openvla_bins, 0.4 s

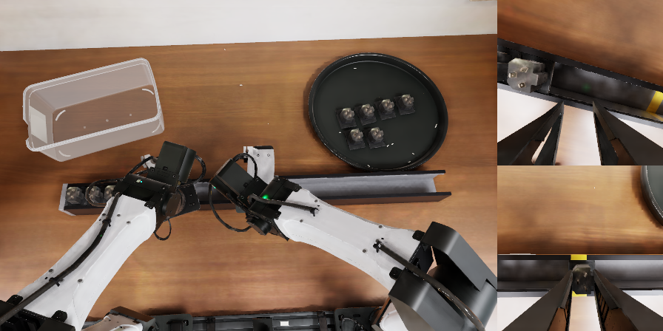R 24 47 748, 1 -14 99, 100 -4 -1, 29. L -159 81 742, -7 12 99, 95 -30 11, 39. Camera 792, -1 -36 -93

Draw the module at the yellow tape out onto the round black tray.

141 121 120 130 127 124 73 128 128 128 128 128 128 106
